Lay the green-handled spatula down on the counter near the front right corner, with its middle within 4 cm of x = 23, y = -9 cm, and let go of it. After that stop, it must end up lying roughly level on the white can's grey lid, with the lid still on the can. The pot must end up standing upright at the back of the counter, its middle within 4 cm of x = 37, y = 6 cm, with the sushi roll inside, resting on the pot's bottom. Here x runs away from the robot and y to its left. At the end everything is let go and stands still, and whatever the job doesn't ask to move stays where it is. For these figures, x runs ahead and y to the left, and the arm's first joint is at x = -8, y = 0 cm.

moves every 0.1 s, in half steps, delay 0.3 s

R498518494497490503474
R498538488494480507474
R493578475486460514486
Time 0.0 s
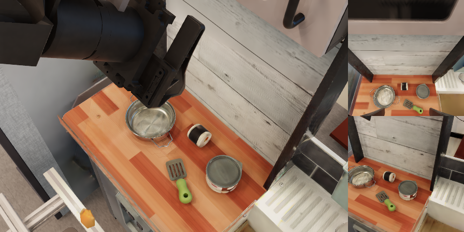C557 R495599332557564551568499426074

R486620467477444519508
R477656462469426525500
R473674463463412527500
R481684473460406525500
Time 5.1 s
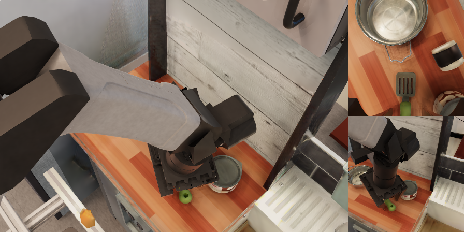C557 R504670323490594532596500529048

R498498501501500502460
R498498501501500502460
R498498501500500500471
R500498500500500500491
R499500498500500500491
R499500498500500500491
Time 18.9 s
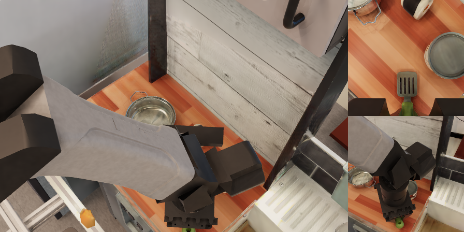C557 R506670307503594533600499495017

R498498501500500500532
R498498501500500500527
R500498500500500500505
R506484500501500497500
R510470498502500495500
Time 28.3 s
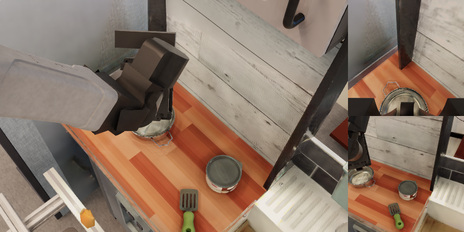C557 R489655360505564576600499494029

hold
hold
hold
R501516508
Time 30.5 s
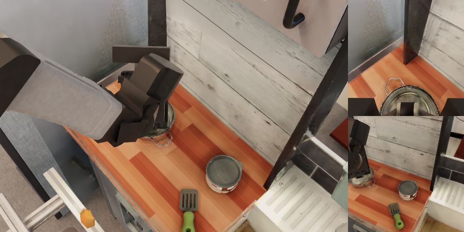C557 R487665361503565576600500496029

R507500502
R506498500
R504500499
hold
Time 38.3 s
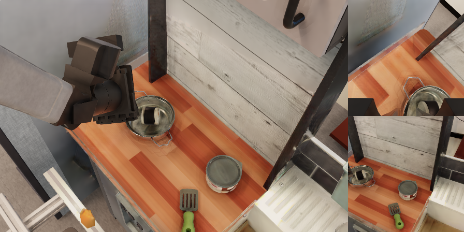C557 R478668362525573563596472495011

R499502498500500500495
R499502498500500500495
hold
hold
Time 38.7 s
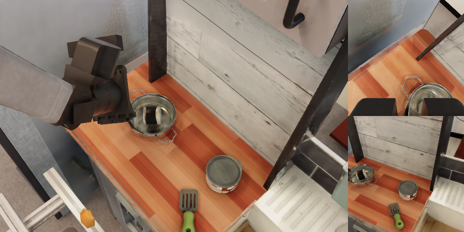C557 R478668362525574563596472495006

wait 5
R501484504501500497495
R503464507505500496495
R505446509505500496495
R506428511507500495495
R507416514509500495495
R510412520511500494495
R529426521509500495495
R545444517505500496495
R565472514501500497495
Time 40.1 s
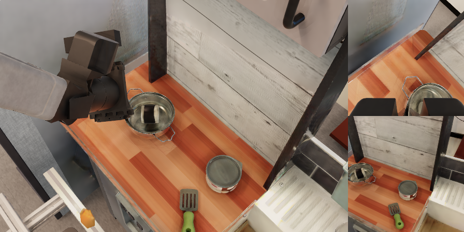C557 R477662361524574563596473495006

R567494513
R559512514499494498495
R538526511497492499495
R528520517499492498495
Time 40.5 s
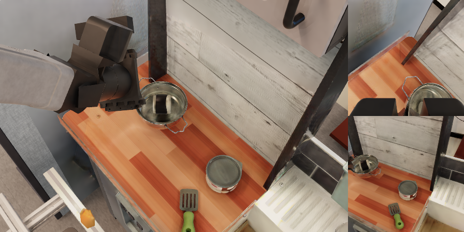C557 R486657362527573563596472491006

R524510523505492496495
R526500529507492495495
R526492529510494492495
R525488533511496489495
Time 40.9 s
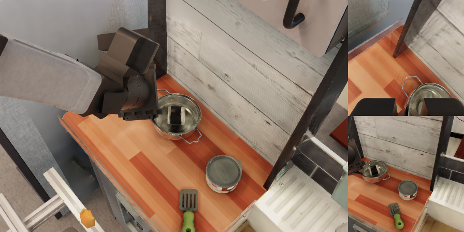C557 R490666359523578559597476494006

R520492531512496491495
R518498530510496492495
R516502526508496493495
R513500523507496495495
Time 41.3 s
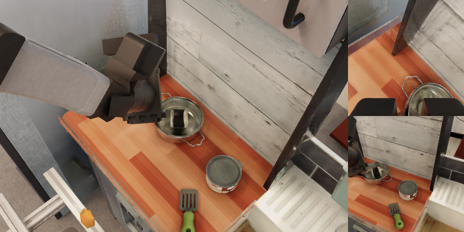C557 R491667360523577560597475494006

R510498520507498495495
R508496516505498496495
R508494516505498496495
R508494516505498496495
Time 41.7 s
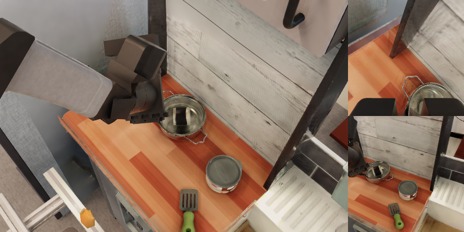C557 R492668361524576561596474495006

R507494514505498496495
R506494515
R504496511
R504496509
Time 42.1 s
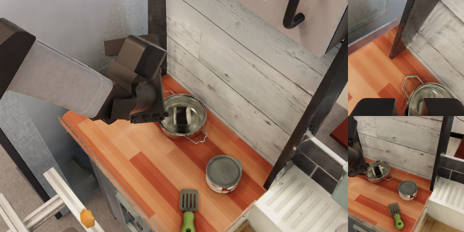C557 R493668362525575561596473494006

R500496506
R500496504
R499496503
R501496504
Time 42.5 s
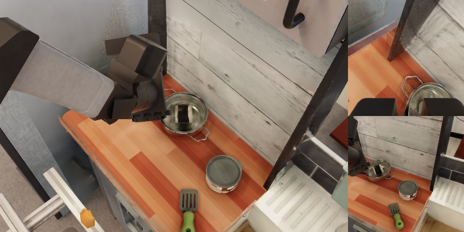C557 R493668363525574562596472494006

R501496502
R501496502
R501496502
R501496502
R501496502
R501496502
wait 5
R501498502500500500523
R501496502500500500523
R500496500500500500520
hold
R498486494502500499500
R495470493504500499500
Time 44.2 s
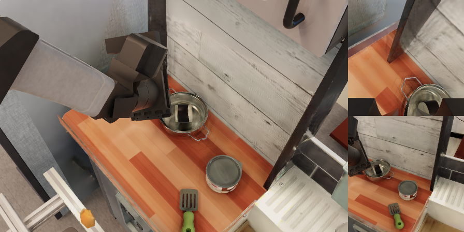C557 R494667364525574563596472495029

R491454488505500496500
R487442481
R480450469
R474468459495500504500
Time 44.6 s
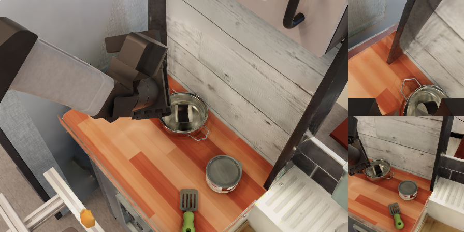C557 R494664364526572565595471494028

R476490430487500511500
R482500406483500517500
R499516361481500524509
R510528332481500530509
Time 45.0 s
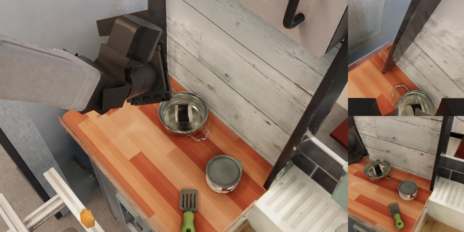C557 R494653364528567569594467493028

R508540311483498534506
R498546311484492538500
R486542326491488538500
R482534342494484536500
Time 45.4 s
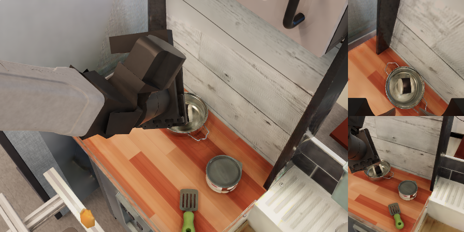C557 R503653339526572564596477488038

R478524372497482533500
R480518396500482530500
R478518425501482525500
R471522438501486525500
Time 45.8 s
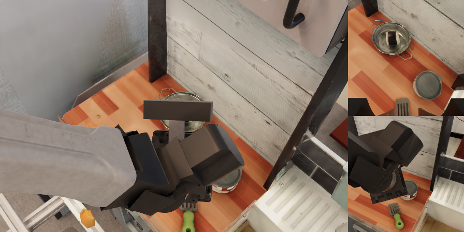C557 R507655314518576562598488487038

R463520465501488521500
R462516484501490519500
R466512496499492515500
R472512500500496513500
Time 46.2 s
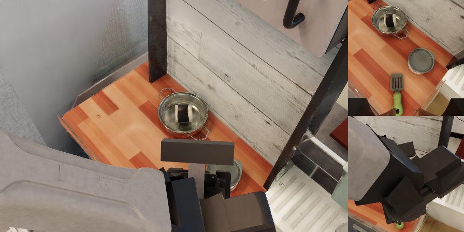C557 R510656303511577563599494491038

R478512498500498511500
R478512498498500511500
R480512497498500511500
R484508497499500509500
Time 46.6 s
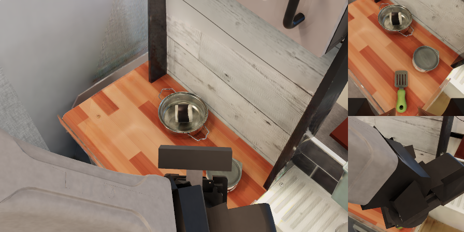C557 R508656303507576564600495494038

R490504497
R497502499
hold
hold
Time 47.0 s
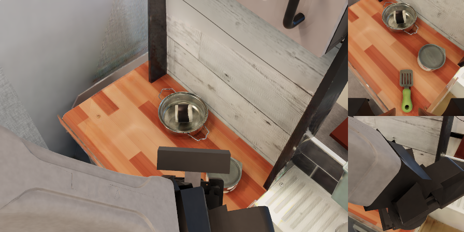C557 R505658303503577564600500495038

hold
R505520509
R507536519499498498500
R510540520
R510538522
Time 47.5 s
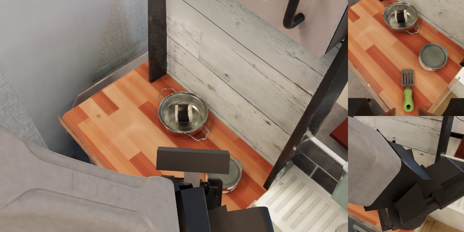C557 R505658303503577564600501495038

R510534520
R508534516
R507530514
R506526511
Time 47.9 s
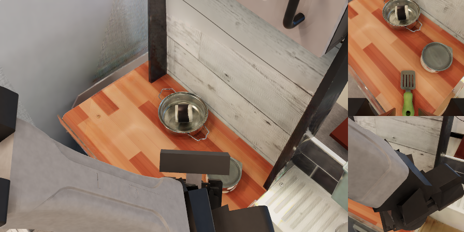C557 R505664305501577564600501497038

R506522511
R506522511
R504524509
R502524510
